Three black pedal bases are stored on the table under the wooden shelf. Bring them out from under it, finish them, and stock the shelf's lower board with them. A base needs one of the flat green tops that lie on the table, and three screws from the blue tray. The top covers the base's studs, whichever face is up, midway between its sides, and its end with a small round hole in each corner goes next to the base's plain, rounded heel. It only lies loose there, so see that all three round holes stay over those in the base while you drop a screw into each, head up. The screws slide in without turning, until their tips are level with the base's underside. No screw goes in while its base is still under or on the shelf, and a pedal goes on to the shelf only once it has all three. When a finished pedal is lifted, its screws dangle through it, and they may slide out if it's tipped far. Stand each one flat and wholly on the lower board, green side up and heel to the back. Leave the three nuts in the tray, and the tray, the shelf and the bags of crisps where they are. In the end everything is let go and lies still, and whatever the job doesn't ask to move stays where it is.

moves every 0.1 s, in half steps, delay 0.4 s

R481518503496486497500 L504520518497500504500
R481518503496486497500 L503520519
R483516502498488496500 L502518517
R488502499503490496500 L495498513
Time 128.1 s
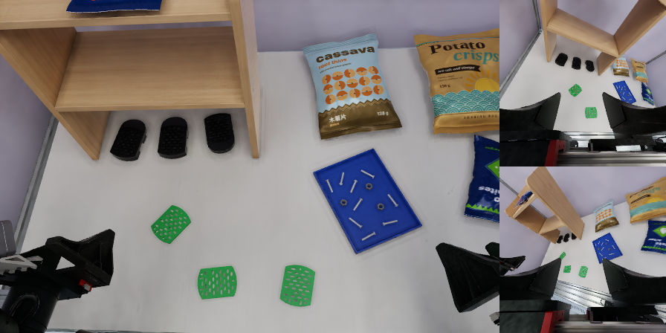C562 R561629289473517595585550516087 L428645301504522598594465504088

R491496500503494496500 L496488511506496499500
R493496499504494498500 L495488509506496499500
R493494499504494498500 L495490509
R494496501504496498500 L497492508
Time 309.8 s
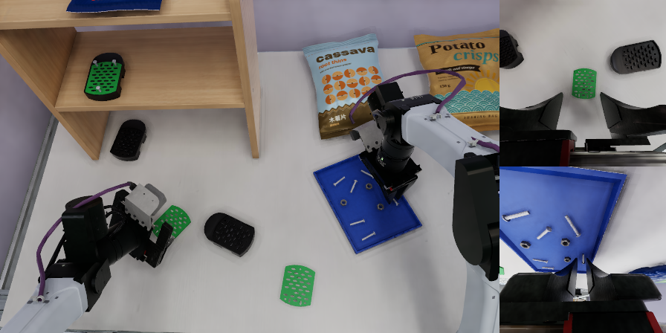C562 R563710341500600498589501545018 L438704326544559568580510440078

R501506502 L535514543485514501500
R502506504500500500482 L526506534492510502500
R502506504500500500482 L520502528496508502500
R502506504498500501490 L512502514496506502500
R502506504 L508502507
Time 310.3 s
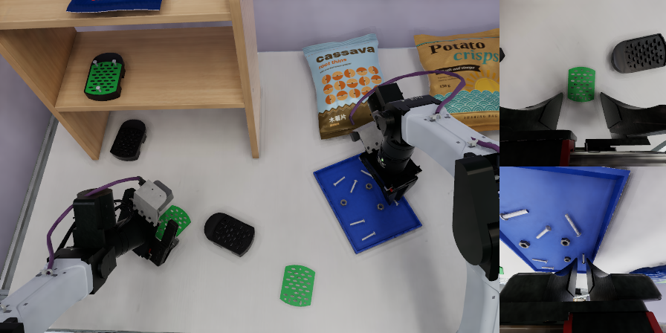C562 R563711340500600498589501546018 L440710327545567559578502437078

R501506502 L507502501
R499506503 L506502499
R499494503503500501498 L506502499
R500480504505500502498 L506502499
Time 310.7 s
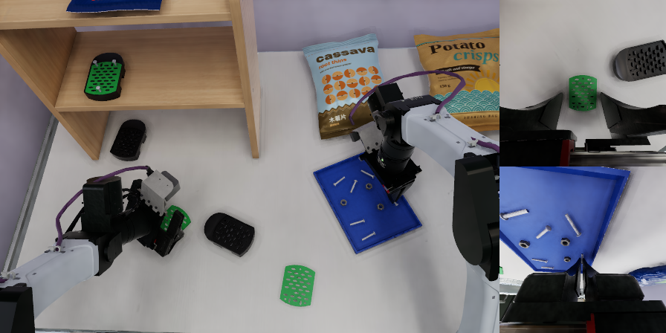C562 R563711340500600498589501546003 L442711331547568556576500436078

R497472504507490501498 L505502497
R493466504507482501498 L505502496
R486466503507466501498 L502502495
R482472500507454501498 L500502496
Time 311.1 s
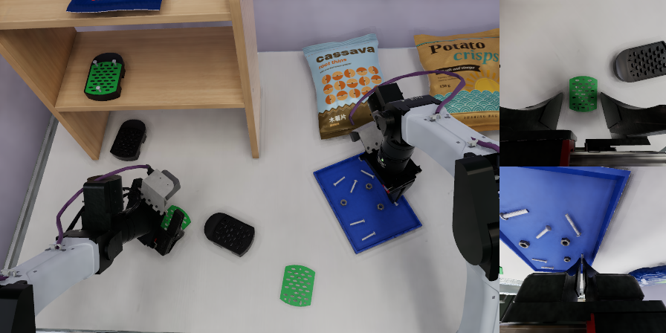C562 R563711340500600498589501546003 L442711331547569556576500435078

R474480497504444500498 L500502496
R469486495502440499498 L500502496
R469490491502438499498 L500502496
R471492490501436497498
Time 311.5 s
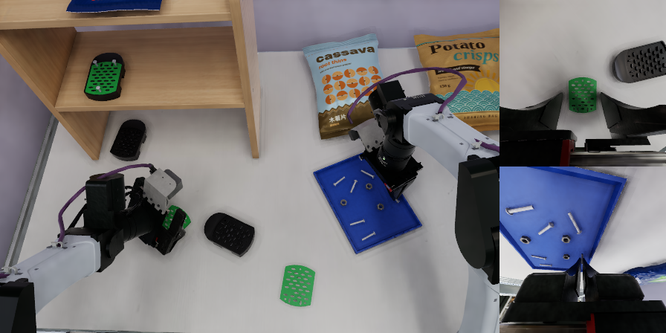C562 R563709341500600500585500553003 L442711332547569555575501434078

R472492489501436497498
R471488492502436499498
R472488494502436499498
R475488494502436499498
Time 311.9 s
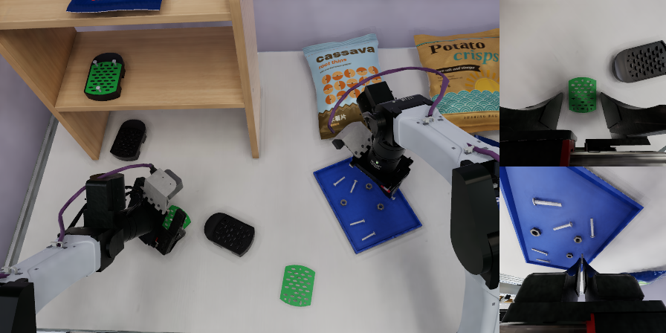C562 R560708342500600501568499574003 L442711332547569554575501434078

R472490494502436499498
R472490494502436499498
R470490493504436498498
R471490494504436500498
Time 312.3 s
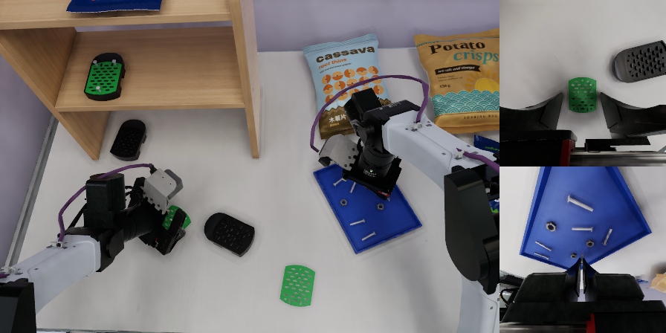C562 R556708341500600500544500590003 L442711332547569554575501434078

R471490494504436500498
R470490497504436500498
R472494498503438501498
R471498496502442499498
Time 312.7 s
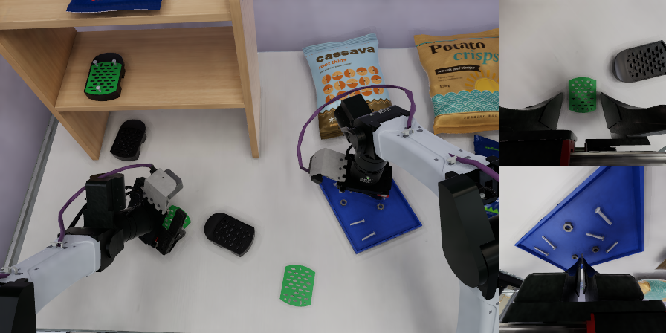C562 R553708341501600500516500599003 L442711332547569554575501434078

R478502495500454500498
R479506494499464498498
R484506495497476499498
R488512493497484499498
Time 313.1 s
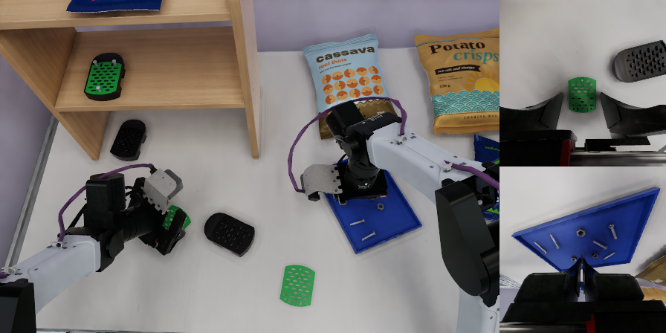C562 R549708341500600500488500599003 L442711331547569554575500434078

R491516491495490498498
R491518491495494498498
R492518488494496496498
R492518488494496496498
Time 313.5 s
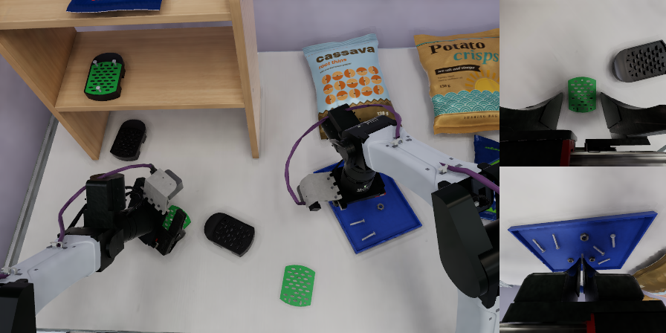C562 R547709342500600500472500596003 L442711331547570554575500434078

R492518488495496498498
R492516488495496498498
R493516490495496498498
R495516489495496498498
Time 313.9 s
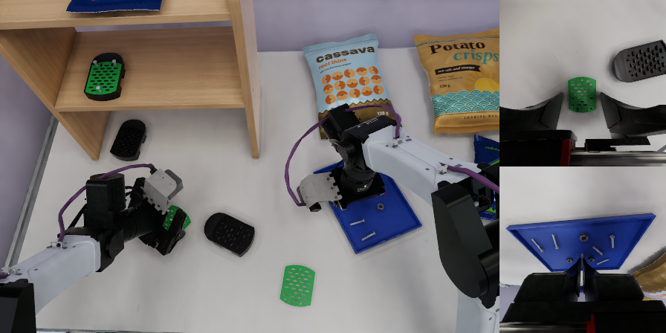C562 R547709342500600501470500595003 L442711331547570554575500434078

R496512491
R499506494
R500502496
hold
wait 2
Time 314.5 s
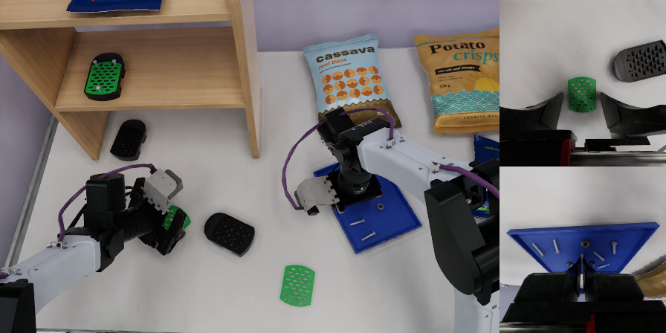C562 R546711341501600499468501595003 L442711331547570554575500434078

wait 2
R501500497498500501514 L499500498500500500460
R501500497498500501512 L500500500500500500460
R501500497498502501510 L498500501500500500460
R499496503 L499500503500500500460
R499496503 L499500503500500500460
R499496503 L499500503500500500460
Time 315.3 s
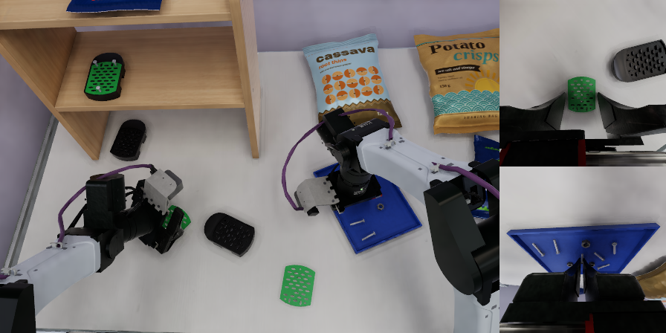C562 R546711341501600499468502595009 L443711331547570554575500434063

R497496504
R497496504
R497484504504502503500
R498472505508500503500
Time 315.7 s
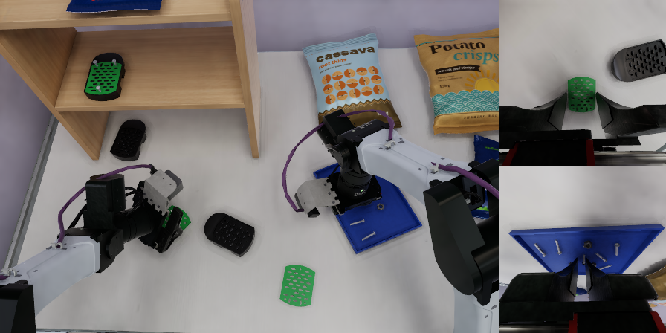C562 R546711340502600498468502595014 L443711331547570554575500434060

R502462508509508505500
R503452512512514505500
R510454520511530504500
R518460527510544502500
R521466534507554501500 L501480502511500499490
R527476536504560500500 L501460502519500497490
R529488532499562498500 L501442502526500498490
R530500525496562495500 L500426509534500497490
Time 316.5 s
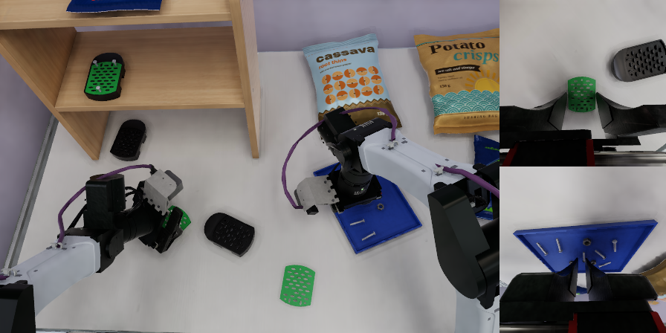C562 R546709341500600500473500596014 L443711331547570554575500434060

R523502515496548495500 L503434521532500498490
R523498515496548497505 L501454520523500497490
R525494519498550496505 L503474516515500499490
R527494527498558496505 L501478515513498498490
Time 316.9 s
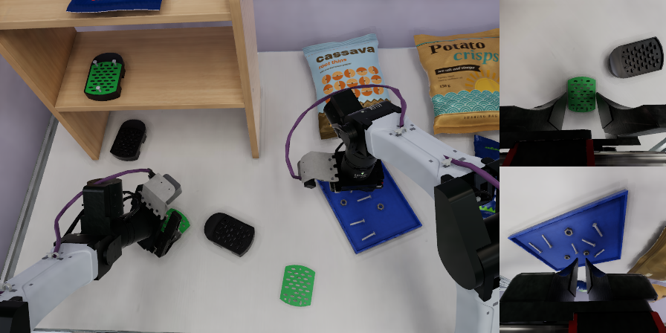C562 R548705346499600502498498600014 L442709329548568556575502434060

R529496528498558496500 L503478516514500497490
R527498518498546496500 L502478517514498497490
R522496514498542496500 L502478517514498497490
R520494513498538496500 L503476519514500497490
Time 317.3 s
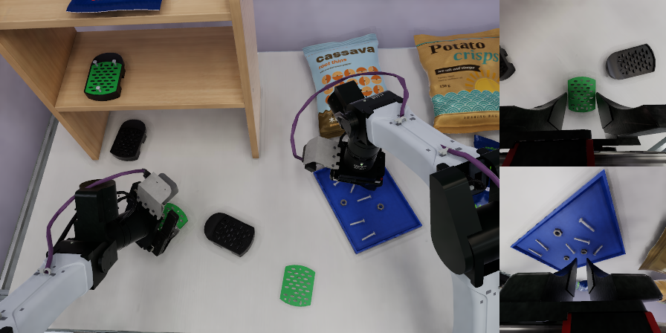C562 R551706348499600500520500598019 L442704329548564560575506434060

R520494519499540498500 L502480517511498499490
R517498516499532498500 L500490509
R520498514498532496500 L500496504
R519500515498532496500
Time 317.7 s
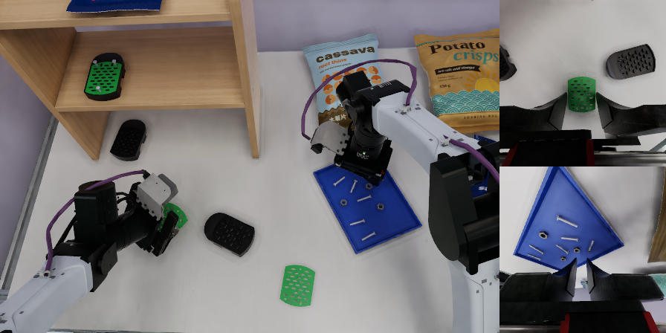C562 R554706351500600499540501592020 L442704330548562562575508434060

R515498513499526498500
R513498509501518497500
R512496505501512497500
R510496506501508497500
